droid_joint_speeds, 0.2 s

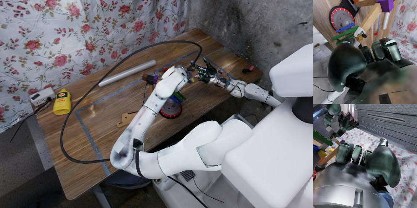R joints -85 -32 0 -111 93 -11 28, 452 -182 292, 45 30 84, -73 -42 54, 63, tips 36 -121 246, 38 -199 247, 37 -138 147, 59 -137 142, 72 -143 123. L joints 18 52 49 -138 44 -12 -56, 411 -15 232, 28 13 -95, 54 -84 4, 14, tips -30 158 228, -29 184 227, -9 153 138, 12 156 132, 27 165 118. Camera -57 482 1002, 47 -35 -81, -59 -80 0

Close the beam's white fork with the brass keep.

[0.00, 0.00, 0.00, 0.00, 0.00, 0.00, 0.00, 0.30, 0.000, 0.000, 0.000, 0.000, 0.000, 0.000, 0.000, 0.000, 0.000, 0.000, 0.000, 0.000, 0.000, 0.000, 0.000, 0.01, 0.01, 0.00, 0.00, 0.00, -0.01, 0.02, 1.00, 0.000, 0.000, 0.000, 0.000, 0.000, 0.000, 0.000, 0.000, 0.000, 0.000, 0.000, 0.000, 0.000, 0.000, 0.000]
